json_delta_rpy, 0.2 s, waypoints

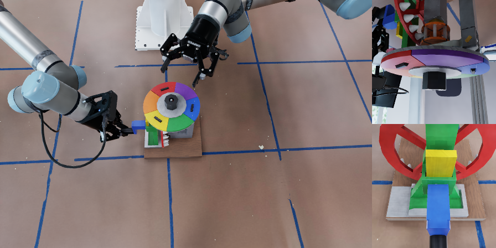R 522 -160 55, 3 51 -86, 100 -4 1, 23. L 499 21 305, 82 -51 -25, 53 85 0, 87. Camera 863 -5 804, -43 7 -90, 7 100 4

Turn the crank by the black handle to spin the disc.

{"right": {"position": {"x": -0.2, "y": 0.0, "z": -0.1}, "grip": 0.00}, "left": {"position": {"x": 0.0, "y": 0.1, "z": -0.1}}}
